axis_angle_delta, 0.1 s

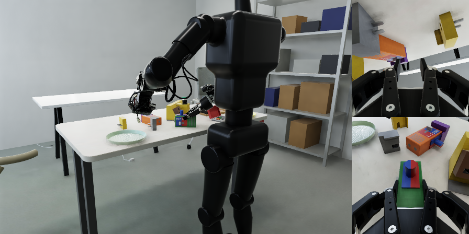R 308 66 55, 52 64 -57, 78 -63 0, 45. L 402 294 99, 77 -28 -58, 45 88 17, 37. Camera -728 878 369, 79 -57 -23, -59 -81 0

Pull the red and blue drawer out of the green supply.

right gripper: 0.0
left position: -1.8 -5.1 1.9; rotation: 0.56 0.47 -0.68 18.4; gripper: 3.8
